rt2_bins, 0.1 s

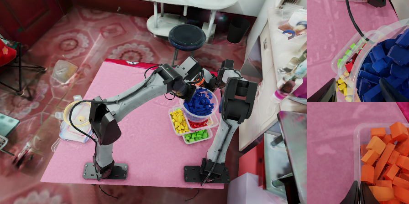R 474 -248 42, 38 48 -79, 84 -53 8, 4. L 296 -126 220, 37 -34 -87, -53 -84 10, 46. Camera -153 -13 860, 53 4 -85, 4 -100 -2

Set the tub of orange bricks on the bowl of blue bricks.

0 127 128 127 129 130 128 255 127 129 129 130 130 128 119
